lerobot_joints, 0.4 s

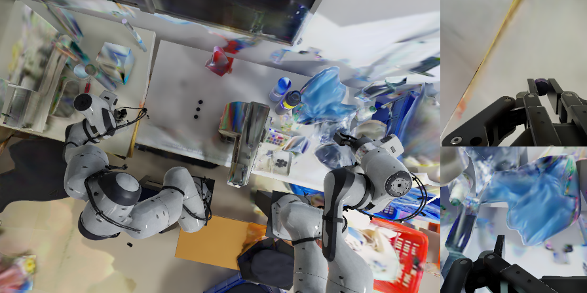R joints -6 -63 -7 -160 -1 127 -12, 351 -313 359, 49 0 -87, 0 100 0, 88. L joints -59 -24 116 -135 34 141 0, 286 663 57, 0 0 -100, -50 87 0, 18. Camera 145 144 1326, 8 1 -100, 18 -98 0
{"right_j1.pos": -6.0, "right_j2.pos": -62.7, "right_j3.pos": -6.6, "right_j4.pos": -160.5, "right_j5.pos": -1.3, "right_j6.pos": 127.1, "right_j7.pos": -11.7, "right_grip.pos": 100, "left_j1.pos": -58.7, "left_j2.pos": -23.8, "left_j3.pos": 115.7, "left_j4.pos": -135.0, "left_j5.pos": 33.9, "left_j6.pos": 140.6, "left_j7.pos": -0.4, "left_grip.pos": 20}

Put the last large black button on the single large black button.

{"right_j1.pos": -6.0, "right_j2.pos": -62.7, "right_j3.pos": -6.6, "right_j4.pos": -160.5, "right_j5.pos": -1.3, "right_j6.pos": 127.1, "right_j7.pos": -11.7, "right_grip.pos": 100, "left_j1.pos": -55.8, "left_j2.pos": -19.0, "left_j3.pos": 107.0, "left_j4.pos": -141.9, "left_j5.pos": 30.5, "left_j6.pos": 143.6, "left_j7.pos": -1.7, "left_grip.pos": 0}
